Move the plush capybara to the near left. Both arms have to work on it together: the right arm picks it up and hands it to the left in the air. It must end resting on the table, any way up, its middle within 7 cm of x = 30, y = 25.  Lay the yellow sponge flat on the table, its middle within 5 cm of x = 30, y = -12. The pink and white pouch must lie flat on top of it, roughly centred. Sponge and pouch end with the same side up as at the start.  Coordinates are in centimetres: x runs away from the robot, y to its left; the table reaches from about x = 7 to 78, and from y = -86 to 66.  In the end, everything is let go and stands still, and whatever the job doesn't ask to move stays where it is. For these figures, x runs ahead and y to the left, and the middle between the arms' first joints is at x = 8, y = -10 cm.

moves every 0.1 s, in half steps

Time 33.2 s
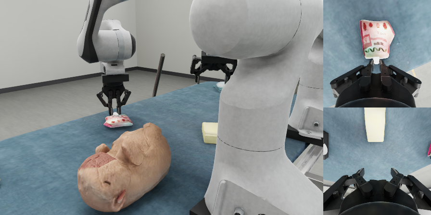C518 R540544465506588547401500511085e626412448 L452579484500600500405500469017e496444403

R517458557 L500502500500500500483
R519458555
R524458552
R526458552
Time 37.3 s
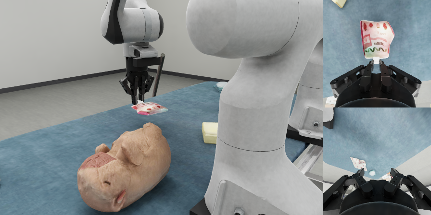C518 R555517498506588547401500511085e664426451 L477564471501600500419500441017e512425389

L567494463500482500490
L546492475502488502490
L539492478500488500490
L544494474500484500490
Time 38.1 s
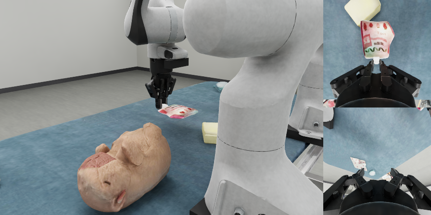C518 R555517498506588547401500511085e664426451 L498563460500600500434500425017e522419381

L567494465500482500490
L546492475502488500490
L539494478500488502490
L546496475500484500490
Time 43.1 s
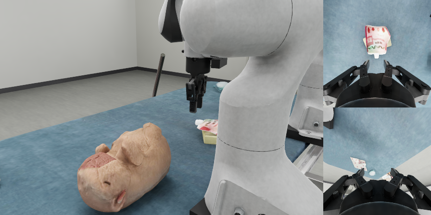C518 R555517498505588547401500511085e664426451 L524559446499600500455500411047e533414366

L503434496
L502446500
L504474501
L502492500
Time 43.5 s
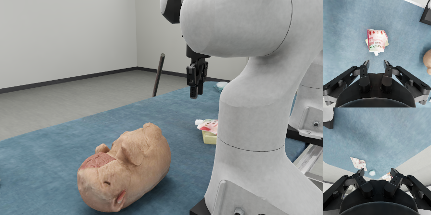C518 R555517498505588547401500511085e664426451 L524550446499600500455500411047e537412356

L502504500
hold
hold
hold
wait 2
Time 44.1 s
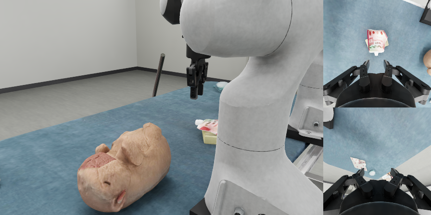C518 R555517498505588547401500511085e664426451 L524550446500600500455500411047e536413357

hold
hold
hold
hold
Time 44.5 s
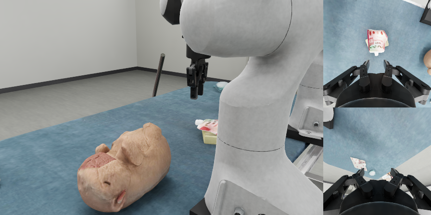C518 R555517498505588547401500511085e664426451 L524550446500600500455500411047e536413357

hold
hold
hold
hold
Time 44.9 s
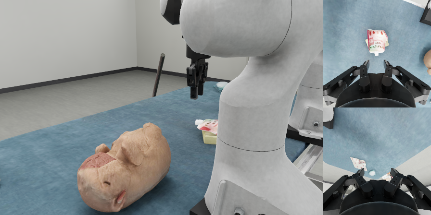C518 R555517498505588547401500511085e664426451 L524550446500600500455500411047e536413357

done
